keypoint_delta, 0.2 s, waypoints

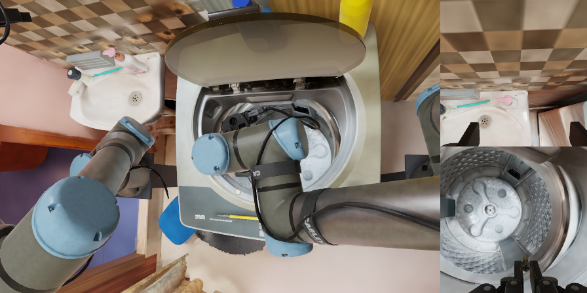R -147 769 74, 17 98 11, 95 -20 26, 11. L -705 446 393, 2 89 46, 100 0 -6, 88. Camera 856, -35 93 12, 93 36 0

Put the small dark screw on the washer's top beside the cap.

R506486498509498508488502502
